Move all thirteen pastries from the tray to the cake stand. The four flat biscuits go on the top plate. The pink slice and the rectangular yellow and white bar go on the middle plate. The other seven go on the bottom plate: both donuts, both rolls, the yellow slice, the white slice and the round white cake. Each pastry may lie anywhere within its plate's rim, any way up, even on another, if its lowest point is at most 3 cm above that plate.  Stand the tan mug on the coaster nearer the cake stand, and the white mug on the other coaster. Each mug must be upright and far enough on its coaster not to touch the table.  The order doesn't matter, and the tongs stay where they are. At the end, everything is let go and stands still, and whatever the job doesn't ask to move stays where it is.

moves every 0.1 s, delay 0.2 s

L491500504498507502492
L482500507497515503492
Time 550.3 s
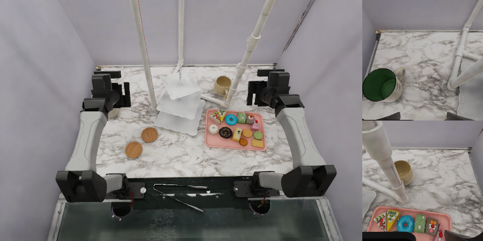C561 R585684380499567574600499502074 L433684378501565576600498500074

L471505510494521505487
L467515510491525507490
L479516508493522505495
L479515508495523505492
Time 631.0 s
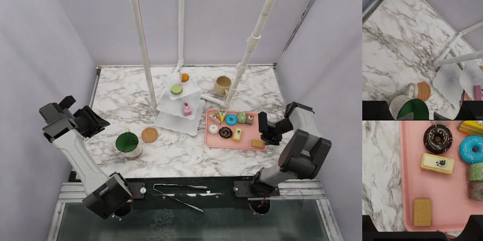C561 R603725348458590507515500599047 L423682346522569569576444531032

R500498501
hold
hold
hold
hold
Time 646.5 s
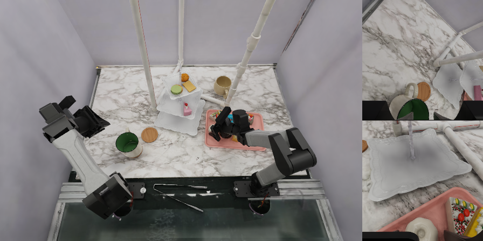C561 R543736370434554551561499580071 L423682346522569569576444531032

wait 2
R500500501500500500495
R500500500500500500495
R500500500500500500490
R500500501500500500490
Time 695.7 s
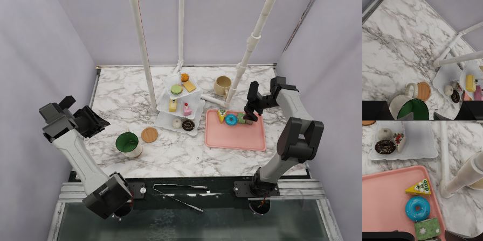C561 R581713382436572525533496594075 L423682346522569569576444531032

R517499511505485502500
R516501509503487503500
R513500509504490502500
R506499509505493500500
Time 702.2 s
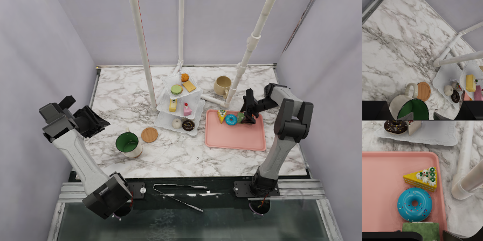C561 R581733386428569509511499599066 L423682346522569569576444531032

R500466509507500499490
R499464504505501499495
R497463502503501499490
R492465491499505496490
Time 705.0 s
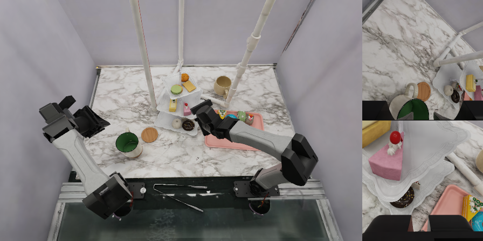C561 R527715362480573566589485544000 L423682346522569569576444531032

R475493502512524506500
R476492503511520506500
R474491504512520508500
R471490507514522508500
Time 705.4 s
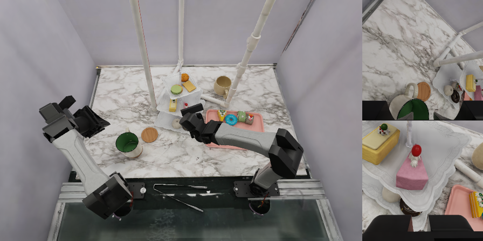C561 R517715360490568573595485527000 L423682346522569569576444531032

R475491506512518507500
R472492507513518508500
R471491511515520509500
R473491511514517509500
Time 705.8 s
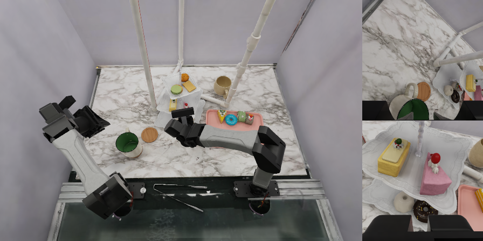C561 R507715360499561579599487511000 L423682346522569569576444531032

R472492511515516510500
R470491513516517510500
R472491513515515509500
R470492513516514509500
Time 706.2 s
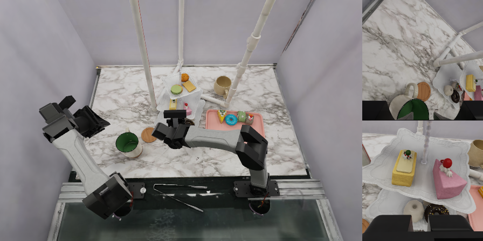C561 R497714362509553585600492495000 L423682346522569569576444531032

R467491516517514510500
R471491515515512510500
R474495515515511508500
R475496516515511505500
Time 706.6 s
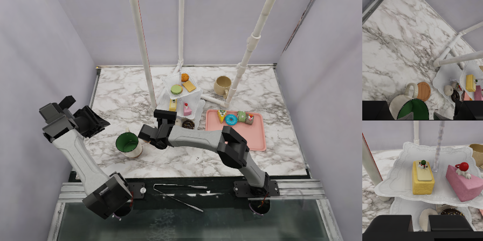C561 R487714366517543589598499481001 L423682346522569569576444531032

R480505525513509504500
R487514529511507504500
R497516530508506501500
R504514527505504500500
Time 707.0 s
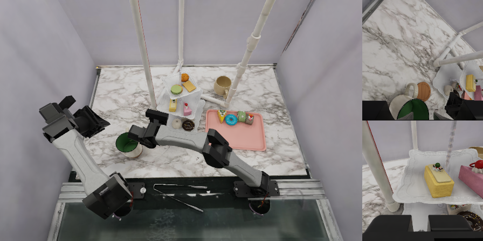C561 R479716371524535591596504473001 L423682346522569569576444531032

R508513523504503500500
R512513515502502496500
R514513509500501494500
R511510508500501496500
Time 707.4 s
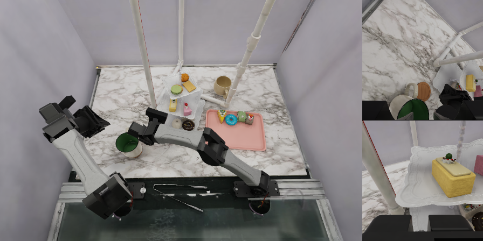C561 R477722378525532591595510470001 L423682346522569569576444531032

R512509507500501496500
R509508503500501496500
R506507500500500497500
R503507497
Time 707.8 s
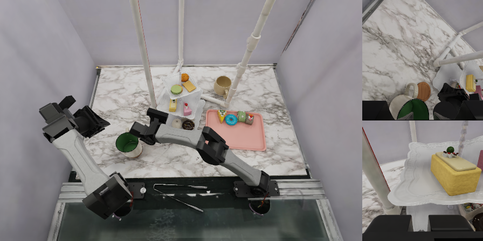C561 R478725379526532591595508470001 L423682346522569569576444531032

R503508496
R504508497
R504507498
R504507498
R503507498
R503507498
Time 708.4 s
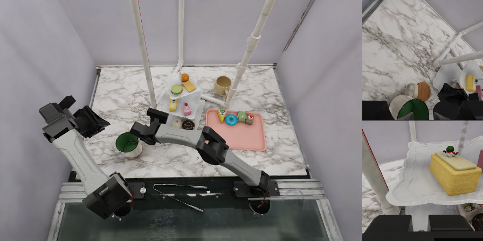C561 R478725379526532591595508470001 L423682346522569569576444531032

R503507499
R503506499
R503505498
R503504498
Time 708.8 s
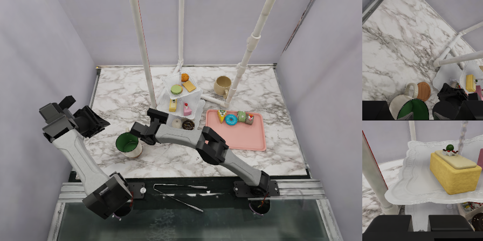C561 R478726379526532591595507470001 L423682346522569569576444531032

R502503499
R501502499
hold
hold
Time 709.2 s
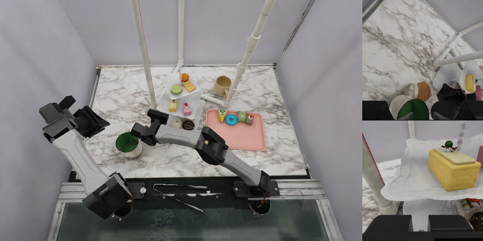C561 R479727379527531591595506469001 L423682346522569569576444531032

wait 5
R495492500501499502500
R491484499502499504500
R490478494503499505500
R489472490503500506500
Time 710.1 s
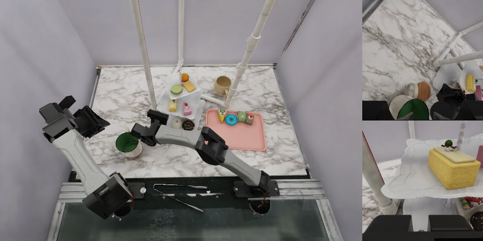C561 R479727379527531591595506470001 L423682346522569569576444531032

R493454480501499507500
R495437474500498510500
R508447473496496507506
R516451477493493507506
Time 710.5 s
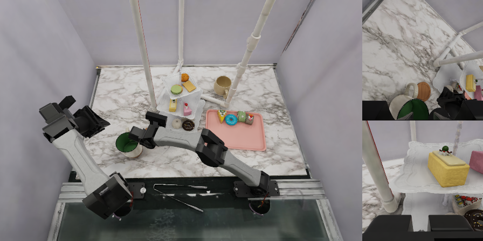C561 R479724373527531591596501471001 L423682346522569569576444531032

R520461483492494505506
R529477487489492499508
R534490489487491497508
R538494489486490494500
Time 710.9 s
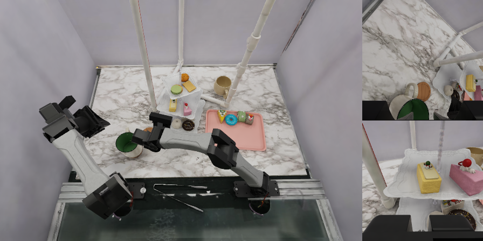C561 R484715366522536591597502476004 L423682346522569569576444531032

R539490491486488496509
R540487492487486498509
R539486491487485498505
R539487492487483497508
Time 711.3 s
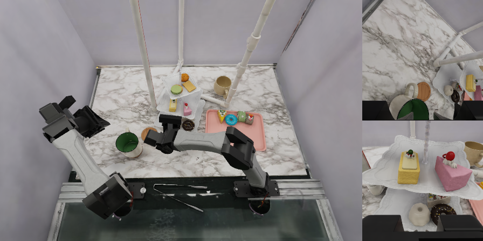C561 R496718362515545588599495485016 L423682346522569569576444531032

R539490493488482498508
R538491494488482497505
R538491495489480498507
R536491497490478499509
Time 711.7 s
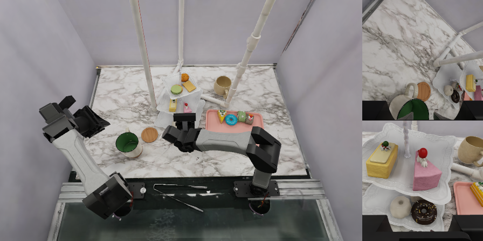C561 R510717359505554584600491499027 L423682346522569569576444531032

R534491497491478499505
R534491499493477499508
R533491500494476500508
R533491501495476500505
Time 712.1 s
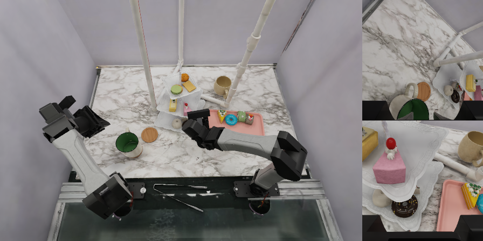C561 R524717359494562578598490516037 L423682346522569569576444531032

R531490503496475501507
R531490505497473501508
R530490505498473502505
R529489505500472502508
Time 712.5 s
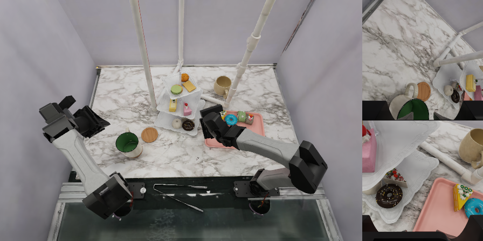C561 R537718361482568571594491532050 L423682346522569569576444531032

R528489505501471502508
R528489505502471502505
R527488508504472502512
R526486511505473502513
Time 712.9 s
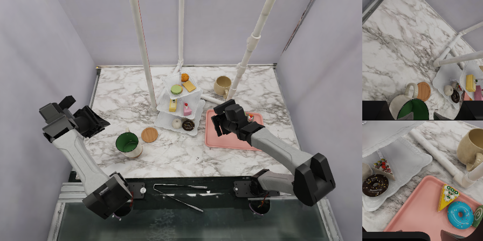C561 R551717365470570565587493548061 L423682346522569569576444531032

R526482515507474502506
R515480515508478503500
R516476519510478503500
R522476520511479503500
